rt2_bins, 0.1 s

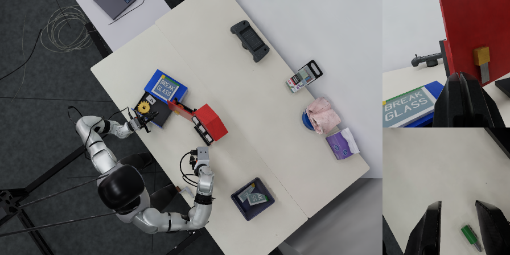R 292 -46 95, 10 57 -81, 79 -55 -29, 27. L 266 203 141, 96 -20 22, -16 -97 -19, 0. Camera 229 -99 1504, 9 12 -99, 80 -60 0

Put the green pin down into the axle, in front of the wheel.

0 127 126 125 118 127 138 173 128 128 128 128 128 128 255
